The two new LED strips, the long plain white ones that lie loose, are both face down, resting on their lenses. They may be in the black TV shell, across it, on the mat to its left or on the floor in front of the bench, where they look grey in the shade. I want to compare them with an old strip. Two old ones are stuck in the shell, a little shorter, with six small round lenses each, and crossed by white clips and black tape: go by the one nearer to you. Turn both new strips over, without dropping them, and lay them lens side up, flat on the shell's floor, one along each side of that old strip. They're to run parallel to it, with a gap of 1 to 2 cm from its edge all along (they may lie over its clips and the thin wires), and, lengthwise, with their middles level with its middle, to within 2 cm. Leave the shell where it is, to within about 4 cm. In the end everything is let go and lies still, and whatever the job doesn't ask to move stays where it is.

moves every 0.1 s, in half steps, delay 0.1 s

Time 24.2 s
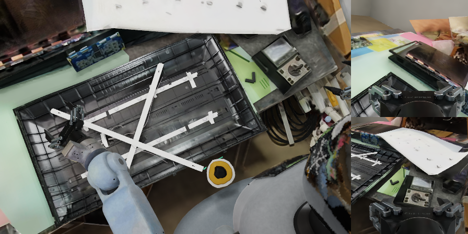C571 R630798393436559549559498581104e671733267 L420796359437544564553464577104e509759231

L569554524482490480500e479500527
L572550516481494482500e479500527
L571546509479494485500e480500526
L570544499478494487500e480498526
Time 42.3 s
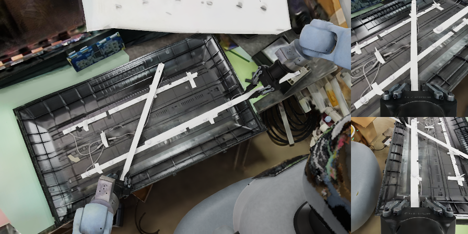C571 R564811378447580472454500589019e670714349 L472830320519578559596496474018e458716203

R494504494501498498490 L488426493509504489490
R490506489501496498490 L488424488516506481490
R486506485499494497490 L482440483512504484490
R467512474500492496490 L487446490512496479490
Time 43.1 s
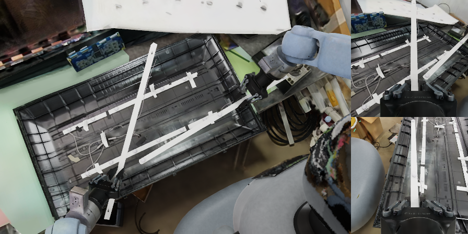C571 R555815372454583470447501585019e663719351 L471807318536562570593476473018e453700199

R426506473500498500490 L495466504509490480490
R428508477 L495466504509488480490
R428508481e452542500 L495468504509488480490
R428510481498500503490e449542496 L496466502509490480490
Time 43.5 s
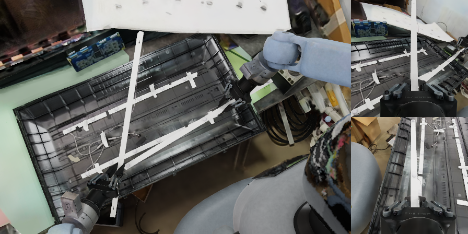C571 R542816367454584470446501584019e655724353 L471799320539551577590464478018e453698198

R456504488 L496480500506494490490
R462508489 L496480500506492490490
R445512487498504499490 L496470502508490482490
R424510476498502503490 L499466502509490480490
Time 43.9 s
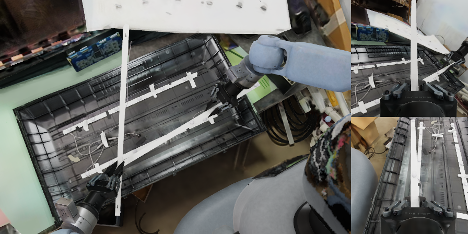C571 R531817365453583469447501585019e648730353 L471794320540542582587454481018e453698197

R429514479 L495464501512488479490
R434518482499504502490 L497462501510488478490
R437514482 L497468501509488480490
R444522488497504501490 L499472502509492484490
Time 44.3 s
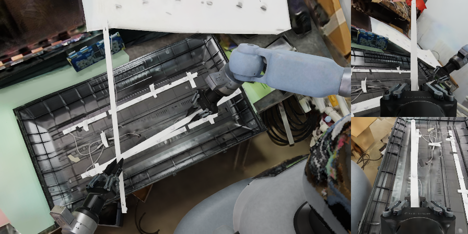C571 R517820360451582470448500585019e637736352 L471786321538529588580442484018e454697195

R447526499499506502490 L500480500507494488490
R456526504500506500490 L496484500505494491490
R467520501498506499490 L496486500504496493490
R476514502e475516488 L497488501503496495490
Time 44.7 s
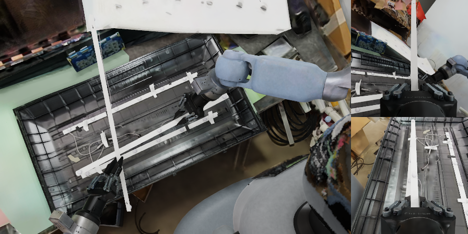C571 R506824360449581471451500587019e628740351 L472782321537522590575436484018e455698194

R485516503e482514487 L496494502
R488518500499504502490 L497496501
R493520500 L497496501
R494516499 L497496501
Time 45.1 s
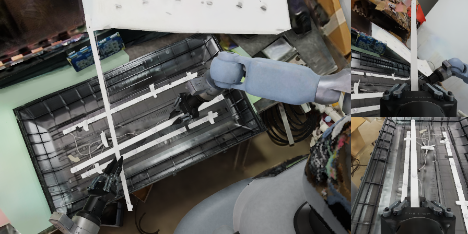C571 R504827361448581472452499588019e625741349 L472781321536521591575435485018e455697194

R491512499 L495496501
R493512500 L495496501
R493512500 L495498501
R493512500498502499490 L495498501
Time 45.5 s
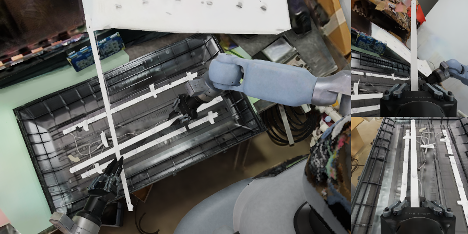C571 R502829361448581472453500588019e623742349 L472781321536521591574435485018e455697194

R496508500 L495498501
R497504501 L495498501
L495496501
R497500498 L496496502
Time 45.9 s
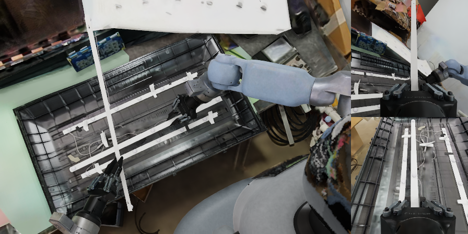C571 R502830361448581473453500589019e622742349 L471781321536521591575435485018e455697194

R496500495
R498500496
hold
hold
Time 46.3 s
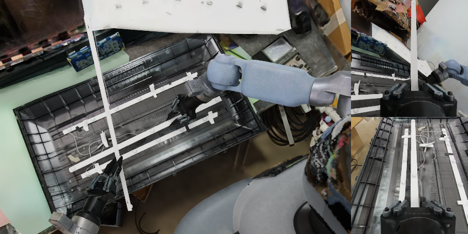C571 R502830361448581472453500588019e622743348 L471781321536521591575435485018e455697194

hold
R501508498
R501514498
R501516498500502500490
R503516495
R504518493
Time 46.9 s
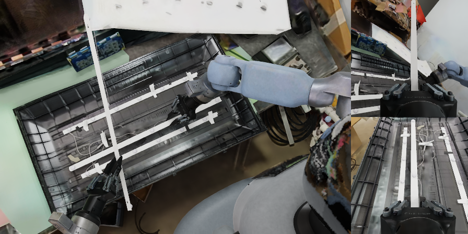C571 R502832361448581473454500589019e621743348 L471781321536521591575435485018e455697194

R502518497
R502514497
R502508497
R502504497
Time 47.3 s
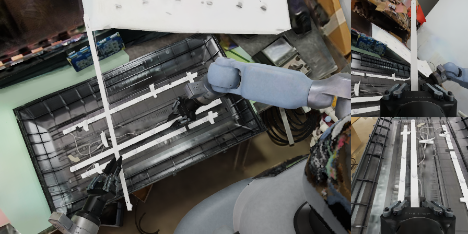C571 R502834361447581473454500589019e621743347 L471781321536521591575435485018e455697194

R502502497
hold
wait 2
R501502498500502500490
hold
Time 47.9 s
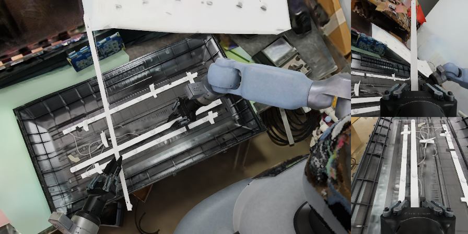C571 R502835361448581473454500589019e621744347 L471781321536521591575435485018e455697194

R501500498500502500514
R502498501500500500513
R502498501500500500512
R502500504
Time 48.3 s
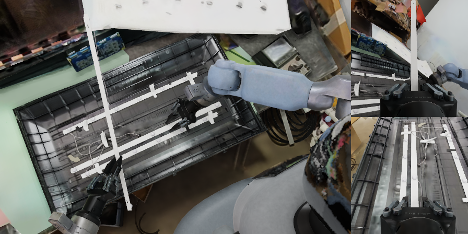C571 R502835360447581473455500589029e621744347 L471781321536521591575435485018e455698194

R501500505
R501500505
R501500505
R501470505495502501500 L511504504503498495490
R499440506492504502500 L522506510506496490490
R491424511482508508505 L533512515508494486490
